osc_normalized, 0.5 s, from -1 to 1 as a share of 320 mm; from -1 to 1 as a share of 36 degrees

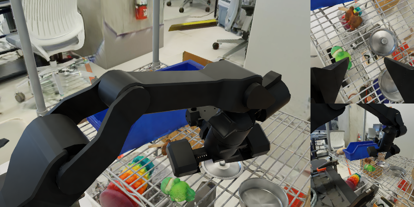R 517 37 79, 21 36 -91, 92 -38 6, 71. Camera 150 -241 509, 53 66 -54, 78 -63 0

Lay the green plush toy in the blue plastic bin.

[-0.171, 0.053, -0.010, -0.049, 0.117, 0.549, -0.66]
